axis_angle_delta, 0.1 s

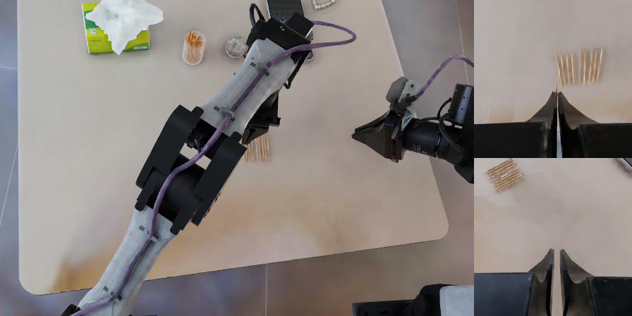R 340 -201 77, 46 75 -48, 85 -53 -1, 7. L 345 11 44, 0 0 -100, -14 -99 0, 1. Camera 0 203 859, 34 -19 -92, -7 -98 18

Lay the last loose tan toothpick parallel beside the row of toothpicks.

right position: 0.0 0.0 0.0; gripper: 0.6
left position: 0.0 0.1 -1.1; rotation: 0.08 0.09 0.99 7.1; gripper: 0.0
